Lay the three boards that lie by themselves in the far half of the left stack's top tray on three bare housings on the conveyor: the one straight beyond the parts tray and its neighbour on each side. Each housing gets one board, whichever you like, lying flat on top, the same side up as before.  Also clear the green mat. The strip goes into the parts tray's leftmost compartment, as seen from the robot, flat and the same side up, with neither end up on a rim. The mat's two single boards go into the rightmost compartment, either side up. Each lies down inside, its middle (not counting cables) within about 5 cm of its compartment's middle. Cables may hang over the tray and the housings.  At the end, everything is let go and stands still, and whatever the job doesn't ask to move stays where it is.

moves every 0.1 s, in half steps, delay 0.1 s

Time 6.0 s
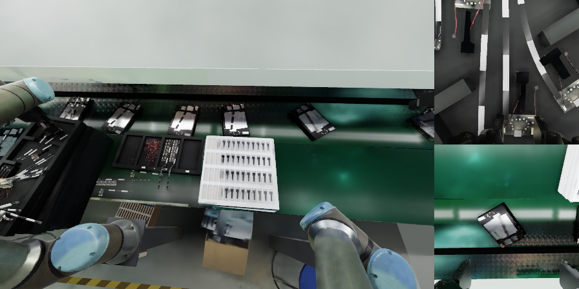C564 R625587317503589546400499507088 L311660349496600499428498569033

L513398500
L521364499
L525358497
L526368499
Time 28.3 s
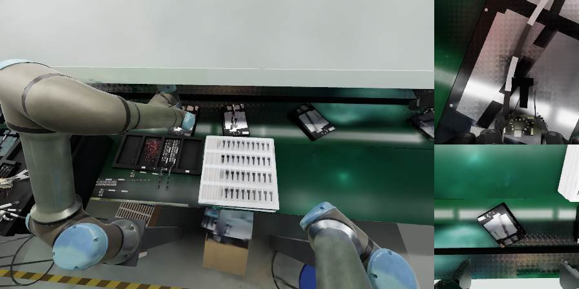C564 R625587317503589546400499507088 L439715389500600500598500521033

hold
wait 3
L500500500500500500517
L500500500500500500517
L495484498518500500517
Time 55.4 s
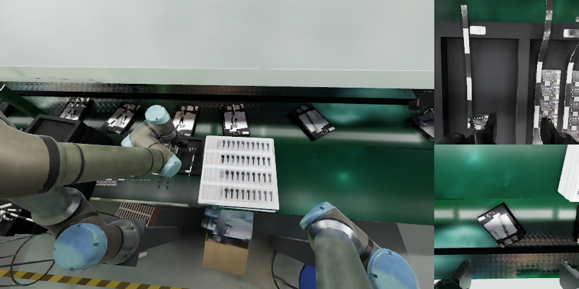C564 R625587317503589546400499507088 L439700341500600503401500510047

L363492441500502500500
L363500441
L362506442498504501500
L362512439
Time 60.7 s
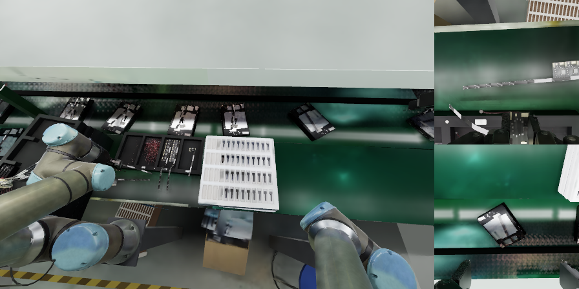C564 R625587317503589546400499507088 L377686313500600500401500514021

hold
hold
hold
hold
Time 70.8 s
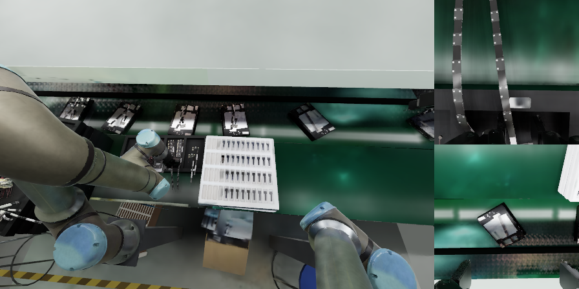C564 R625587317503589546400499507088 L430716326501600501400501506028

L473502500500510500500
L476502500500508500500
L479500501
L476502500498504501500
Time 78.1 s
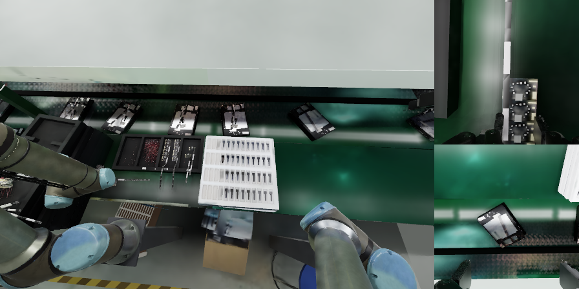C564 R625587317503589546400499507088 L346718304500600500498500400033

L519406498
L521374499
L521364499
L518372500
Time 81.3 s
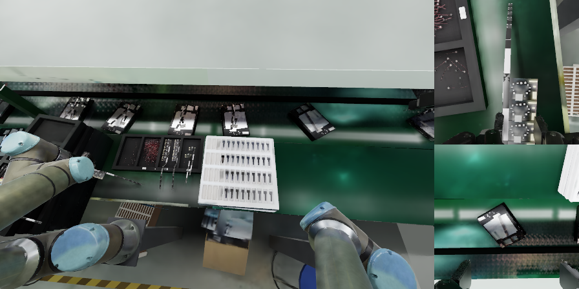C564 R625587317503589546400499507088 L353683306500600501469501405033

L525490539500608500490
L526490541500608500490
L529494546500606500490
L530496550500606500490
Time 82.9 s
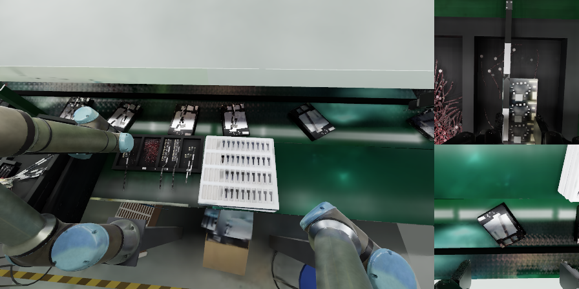C564 R625587317503589546400499507088 L368710348501600500400501505033

L500534504
L499532503
L500518500
L500508500
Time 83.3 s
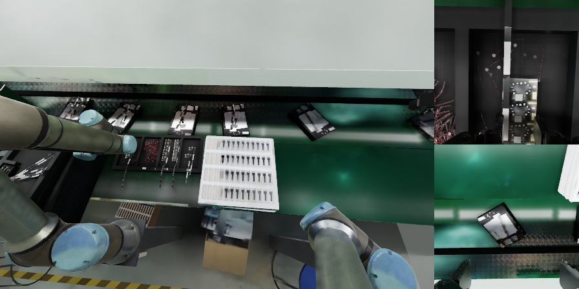C564 R625587317503589546400499507088 L368715348501600500400501505033

hold
hold
hold
L500502500500500500515
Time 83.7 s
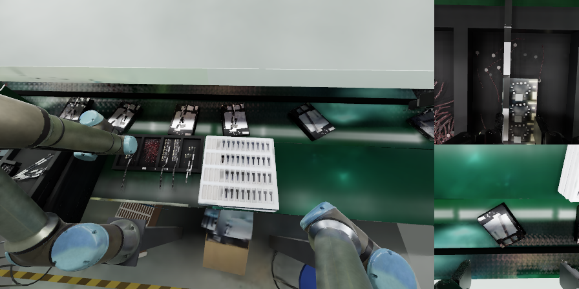C564 R625587317503589546400499507088 L368716348501600500400501505033

L500500500500500500515
L501476502502500499515
L498452501504500500500
L511412499506500499500
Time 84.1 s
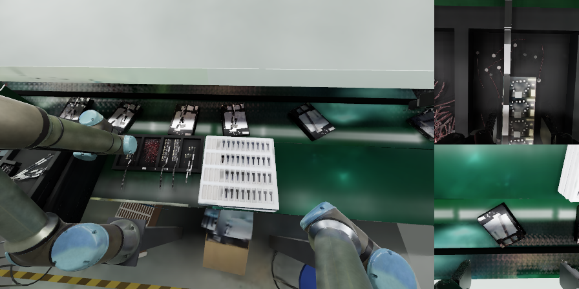C564 R625587317503589546400499507088 L368714348501600501400501505048

L522392494507500501500
L549372487509500500500
L565368482511500499500
L579366480511500499500
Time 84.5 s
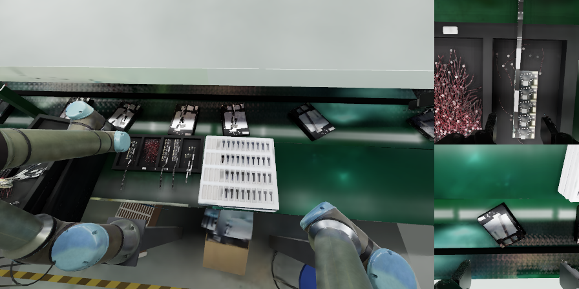C564 R625587317503589546400499507088 L374694347501600505400500505048

L581368479511500499500
L583370478511502499507
L580370477511502499507
L581370479511502499512
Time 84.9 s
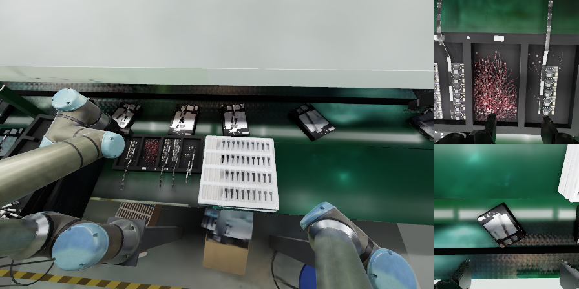C564 R625587317503589546400499507088 L389670343501599512400500506052

L582368481511500499506
L582368481511500499512
L582368481511500499507
L582368481511500499514
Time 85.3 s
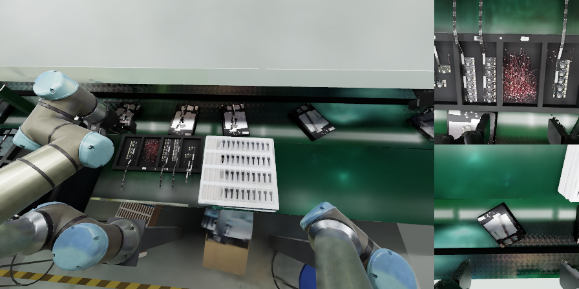C564 R625587317503589546400499507088 L404646339501598518400500506064

L584370480511502499508
L577376481511502499515
L573382481510502497508
L555410485508500498511
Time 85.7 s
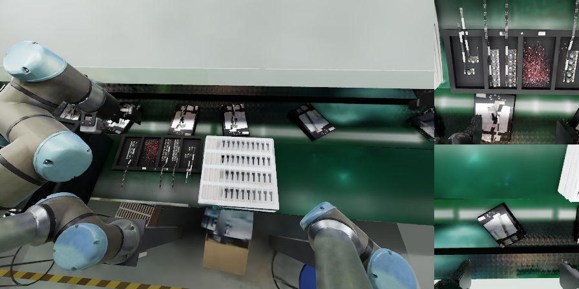C564 R625587317503589546400499507088 L419622336502597525400500507080

L541432489
L520468495
L508484498
hold
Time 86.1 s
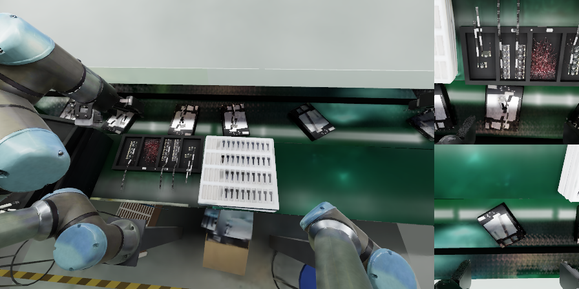C564 R625587317503589546400499507088 L425611334502596527400500507087

hold
hold
hold
hold
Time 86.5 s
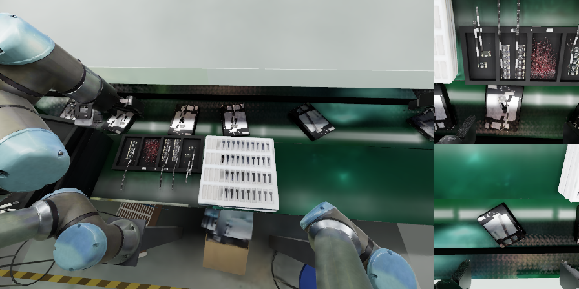C564 R625587317503589546400499507088 L425611334502596527400500507087

hold
hold
hold
hold
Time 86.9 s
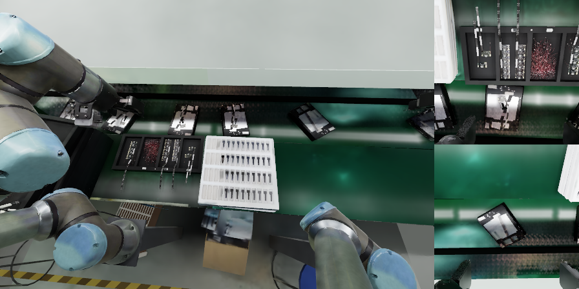C564 R625587317503589546400499507088 L425611334502596527400500507087

hold
hold
hold
hold
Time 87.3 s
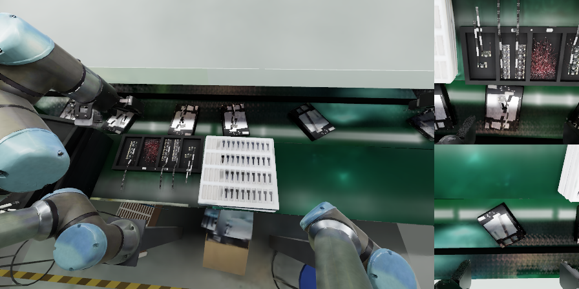C564 R625587317503589546400499507088 L425611334502596527400500507087

done
